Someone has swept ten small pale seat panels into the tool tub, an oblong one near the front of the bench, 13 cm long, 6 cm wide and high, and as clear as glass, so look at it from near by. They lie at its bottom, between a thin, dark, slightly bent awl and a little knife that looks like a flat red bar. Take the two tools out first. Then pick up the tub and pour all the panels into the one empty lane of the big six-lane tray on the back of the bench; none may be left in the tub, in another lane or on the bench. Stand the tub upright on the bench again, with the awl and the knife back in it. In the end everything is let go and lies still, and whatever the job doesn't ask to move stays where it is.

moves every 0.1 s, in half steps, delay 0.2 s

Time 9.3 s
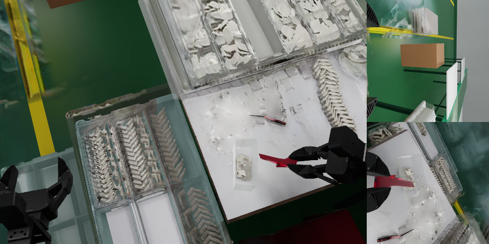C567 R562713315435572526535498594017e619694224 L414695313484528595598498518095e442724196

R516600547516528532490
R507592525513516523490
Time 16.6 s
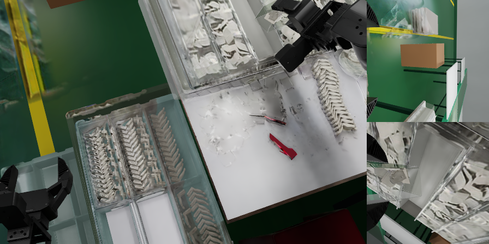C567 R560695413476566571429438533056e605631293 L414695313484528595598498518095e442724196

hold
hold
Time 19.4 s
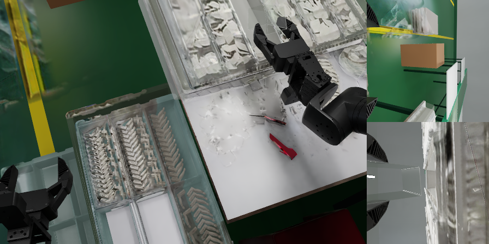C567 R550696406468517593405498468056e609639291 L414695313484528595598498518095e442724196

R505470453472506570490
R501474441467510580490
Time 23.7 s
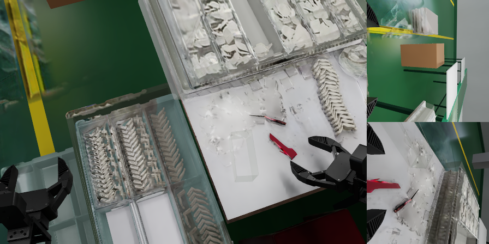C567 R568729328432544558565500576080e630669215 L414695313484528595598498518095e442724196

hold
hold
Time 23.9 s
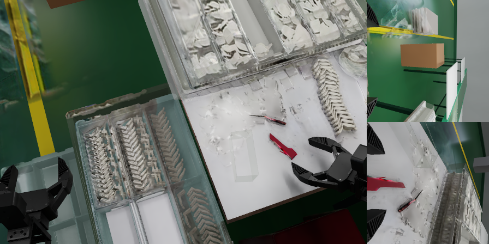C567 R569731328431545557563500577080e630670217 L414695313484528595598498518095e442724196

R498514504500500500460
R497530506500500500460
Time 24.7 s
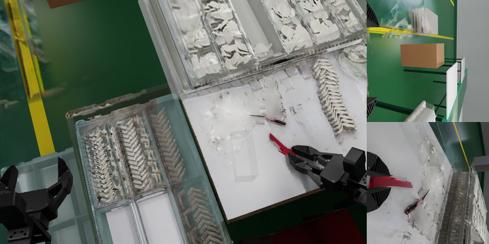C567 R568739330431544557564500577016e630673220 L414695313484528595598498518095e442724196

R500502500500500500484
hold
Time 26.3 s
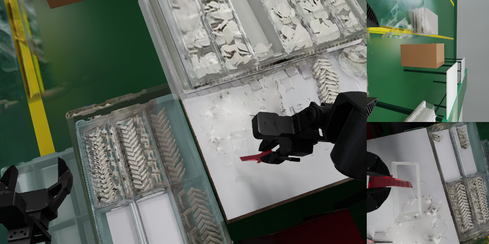C567 R544719320471596500495498600017e625647272 L414695313484528595598498518095e442724196

R494516499
R498508496
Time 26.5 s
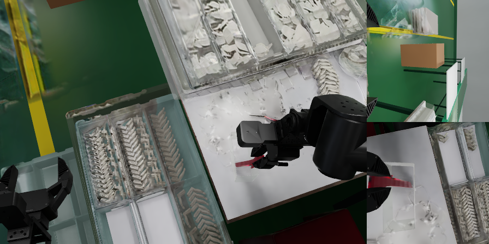C567 R541724319475597499492499600017e622647278 L414695313484528595598498518095e442724196

hold
hold
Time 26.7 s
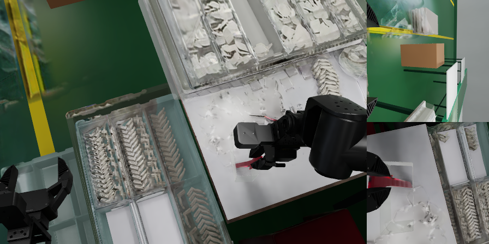C567 R541725319476597498492500600017e621647279 L414695313484528595598498518095e442724196

hold
R502500498500500500540
R502500500500500500540
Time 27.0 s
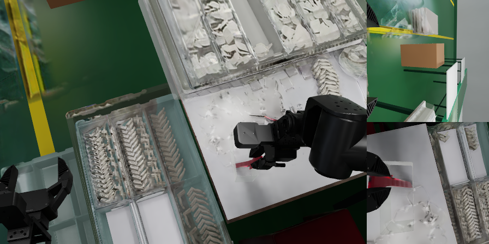C567 R541725319476597498492500600017e621647279 L414695313484528595598498518095e442724196

R506486501499500506540
R511470505499502510530
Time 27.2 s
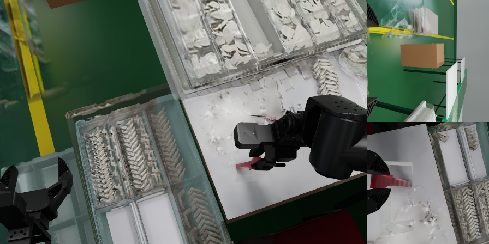C567 R541725319476597498492500600030e621647279 L414695313484528595598498518095e442724196

R533452538501516528518
R546440567502526548509
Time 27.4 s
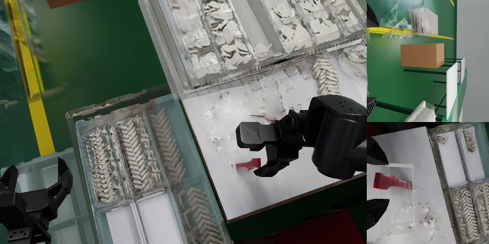C567 R542724318474596497492501600057e623647276 L414695313484528595598498518095e442724196

R568458595505538556500
R573480606507544560500
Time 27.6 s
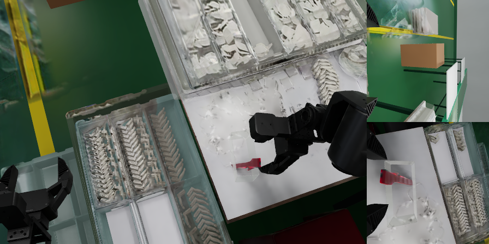C567 R544719322461592499498501600068e627648269 L414695313484528595598498518095e442724196

R577514604509544559500
R574536600513542559500
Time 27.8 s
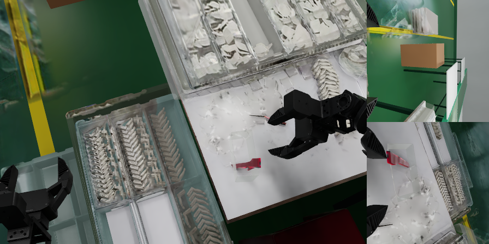C567 R550714333442581507511499599070e631649259 L414695313484528595598498518095e442724196

R559570572512532549500
R548596549510524537500
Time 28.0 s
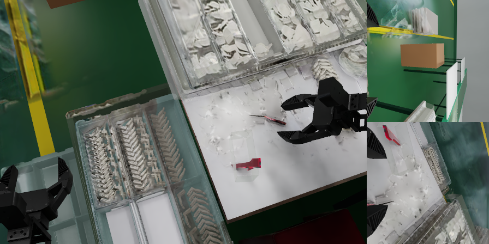C567 R556714344426564521526498596070e633651255 L414695313484528595598498518095e442724196

R524586517505512522500
R516568498501504508500
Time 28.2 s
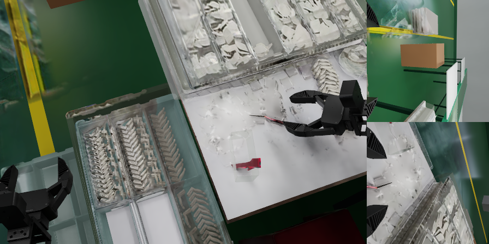C567 R561720352419549533537499593070e632653258 L414695313484528595598498518095e442724196

R506530499
R504514498
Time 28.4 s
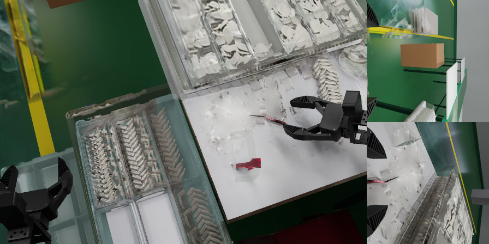C567 R563728353417543536540500592070e629654263 L414695313484528595598498518095e442724196

hold
hold
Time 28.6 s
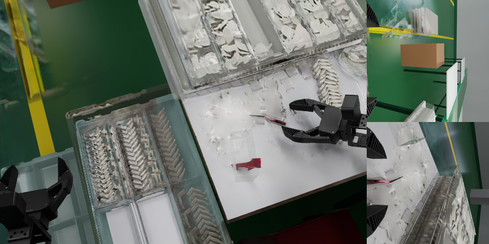C567 R563731353417542536540500592070e628655266 L414695313484528595598498518095e442724196

hold
R498516500500496500460
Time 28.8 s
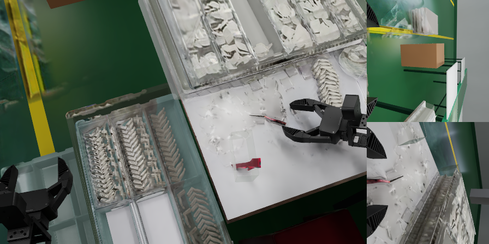C567 R563731353417542536540500592070e628655266 L414695313484528595598498518095e442724196

R494532501500492498460
R492544499500492498460
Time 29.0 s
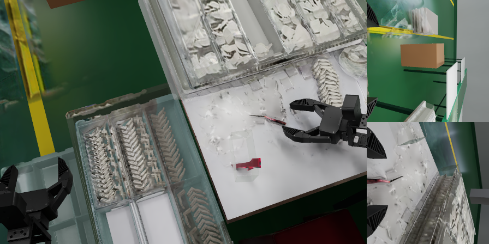C567 R563731353417542536540500592066e628655267 L414695313484528595598498518095e442724196

R494542499500492498460
R500530496500494498469
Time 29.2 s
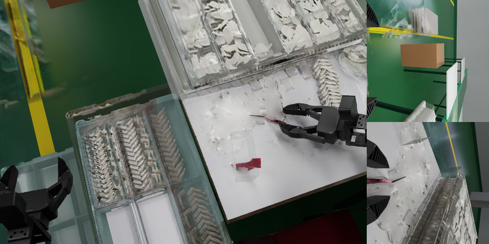C567 R562735354416542534537500593037e626656270 L414695313484528595598498518095e442724196

R502510500500498498483
R504504498
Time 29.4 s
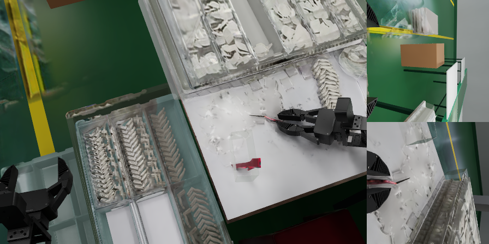C567 R561738353415542532535499594011e624657274 L414695313484528595598498518095e442724196

R502502498
hold
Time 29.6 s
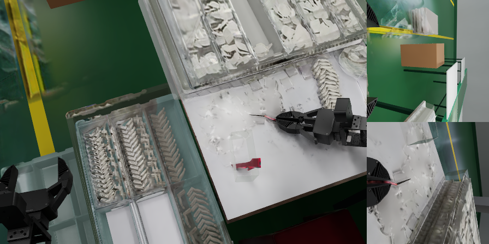C567 R561739353415542531534499594004e623658275 L414695313484528595598498518095e442724196

hold
hold
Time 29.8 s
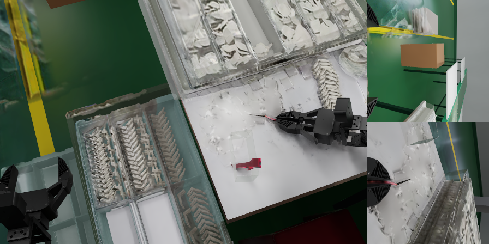C567 R562739353415542531534499594004e623657274 L414695313484528595598498518095e442724196

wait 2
R502484498498500496497
R500464498497500492497
R491422489494494485496
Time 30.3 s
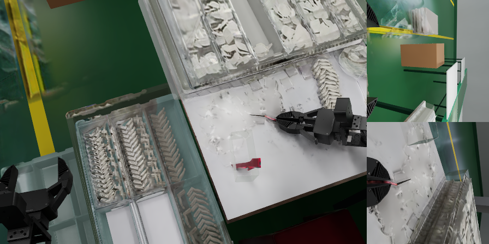C567 R562739353415544531534500594005e624657273 L414695313484528595598498518095e442724196

R485422494499492488496
R478390499502490486496
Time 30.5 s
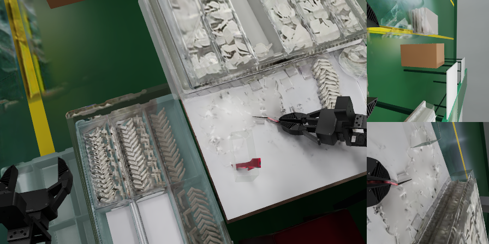C567 R563737351418551528534502594005e627655269 L414695313484528595598498518095e442724196

R475390455492476465496
R459358442497464458496
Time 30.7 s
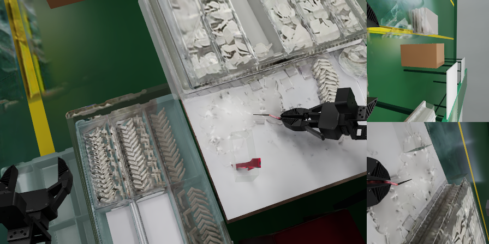C567 R563730349421556525531502595005e630653262 L414695313484528595598498518095e442724196

R441388443498460452496
R435428447500460446496
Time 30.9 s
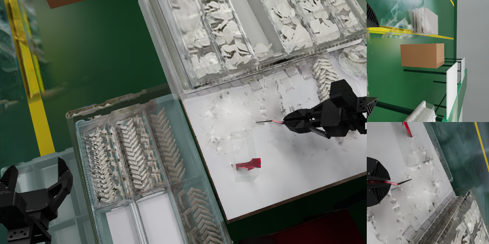C567 R562720343429569514522503598005e632652257 L414695313484528595598498518095e442724196

R426488466502466445496
R422532491504476449496
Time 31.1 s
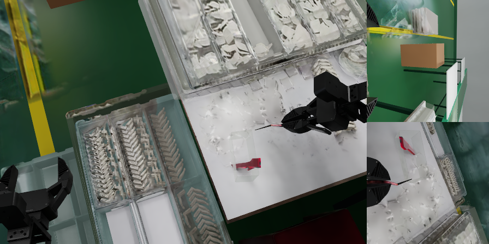C567 R557711337443582504509502600005e631650260 L414695313484528595598498518095e442724196

R433560494502484462496
R445568492501488474496
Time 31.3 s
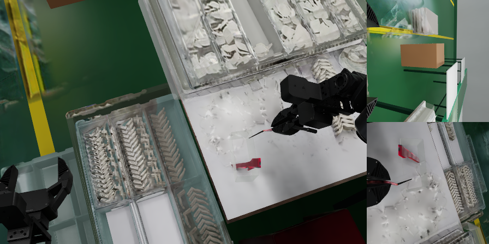C567 R550712335461592500500500600005e626647270 L414695313484528595598498518095e442724196

R469554492498494486496
R479534492497496494496
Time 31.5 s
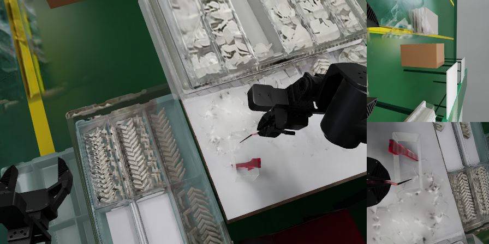C567 R544718335473596500495499600005e620645280 L414695313484528595598498518095e442724196

R492516499
R494506497
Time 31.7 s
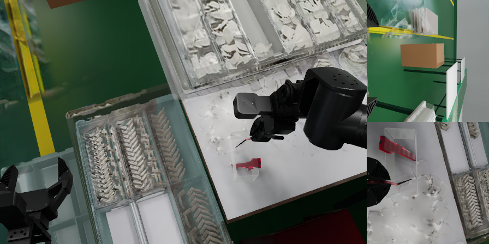C567 R542723335477597499493500600005e616645285 L414695313484528595598498518095e442724196

R496502496
R496502496
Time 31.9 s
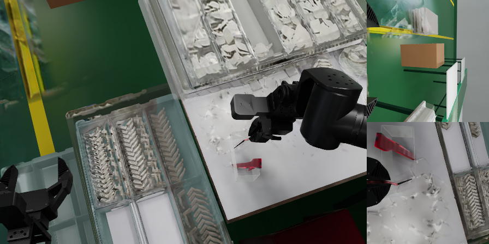C567 R541724335478598499493500600005e615645286 L414695313484528595598498518095e442724196

R498502496
R498502496
R498502496
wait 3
R500500498500500500540
R500500498500500500540
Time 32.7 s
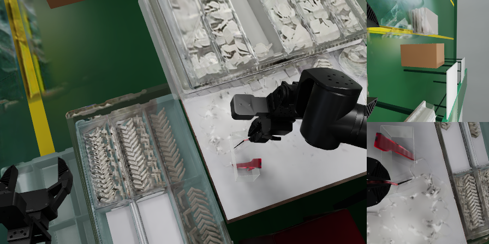C567 R541724335478597499493500600005e615645286 L414695313484528595598498518095e442724196

R504480502500500502539
R510462503500500504520
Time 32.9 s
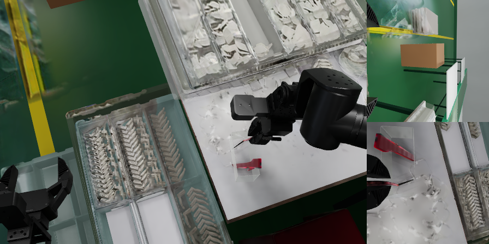C567 R541724334478597498493500600020e616645286 L414695313484528595598498518095e442724196

R535432510502500520509
R555412510502500536500
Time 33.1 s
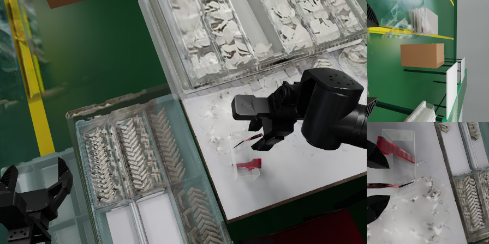C567 R542723334477597497493502600044e617645284 L414695313484528595598498518095e442724196

R556430516502504532500
R542456513501502524500
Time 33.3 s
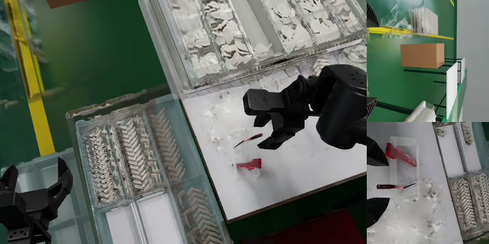C567 R545716333468595496491502600049e621645278 L414695313484528595598498518095e442724196

R519478508502500514500
R509490509
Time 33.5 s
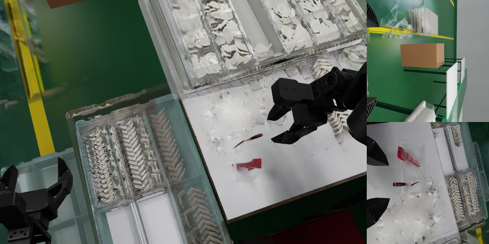C567 R551710334459591496492501600050e627647270 L414695313484528595598498518095e442724196

R496492502
R498492502
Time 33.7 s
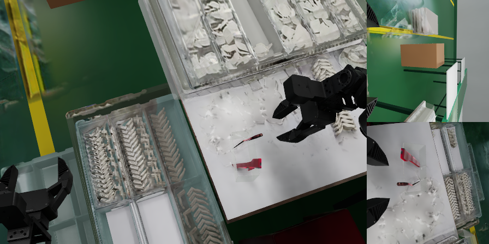C567 R553709335455589496493501600050e628648267 L414695313484528595598498518095e442724196

R498494504
R500496504
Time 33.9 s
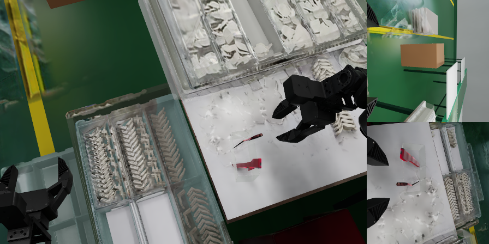C567 R553709335455589496493501600050e628648267 L414695313484528595598498518095e442724196

hold
hold
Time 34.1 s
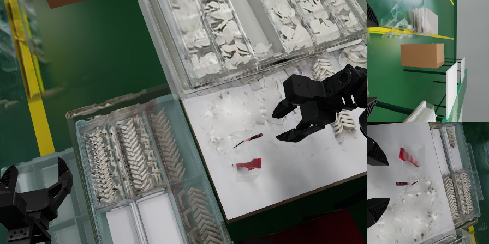C567 R552708335455589496492500600050e628648267 L414695313484528595598498518095e442724196

hold
hold
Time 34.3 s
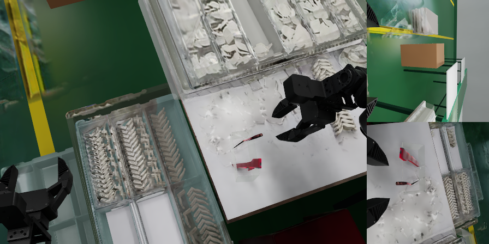C567 R552708335455589496492500600050e628648267 L414695313484528595598498518095e442724196

hold
hold
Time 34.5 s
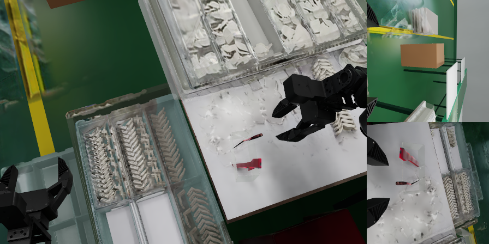C567 R552708335455589497492500600050e628647267 L414695313484528595598498518095e442724196

hold
hold
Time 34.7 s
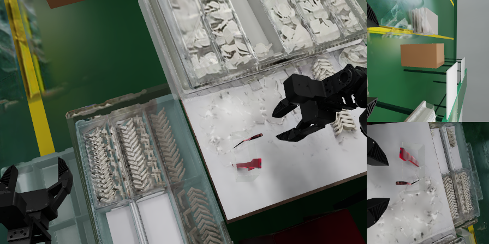C567 R552708335455589497492500600050e628648267 L414695313484528595598498518095e442724196

hold
hold
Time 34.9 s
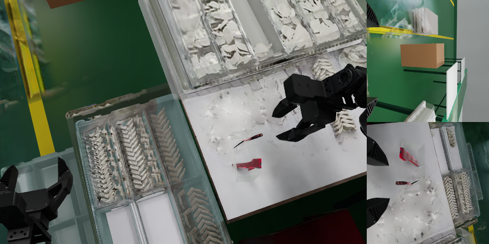C567 R552708335455589497492500600050e628648267 L414695313484528595598498518095e442724196

hold
hold
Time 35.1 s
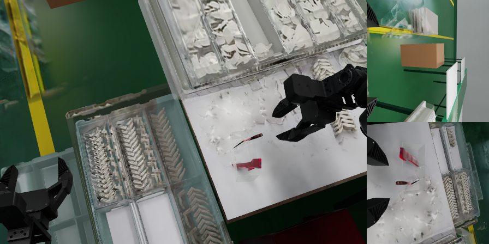C567 R552708335455589497492500600050e628648267 L414695313484528595598498518095e442724196

done
